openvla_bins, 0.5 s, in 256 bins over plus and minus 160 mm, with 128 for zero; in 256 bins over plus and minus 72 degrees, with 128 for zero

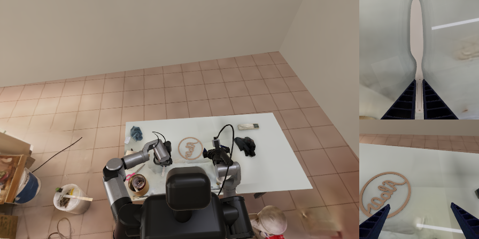R 217 182 1278, -14 -33 93, 98 -20 8, 103. L -107 320 1346, 2 49 87, 100 6 -6, 13. Camera 1310, -2 -56 -83

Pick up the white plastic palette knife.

128 128 128 128 128 128 255 128 131 133 129 132 134 0
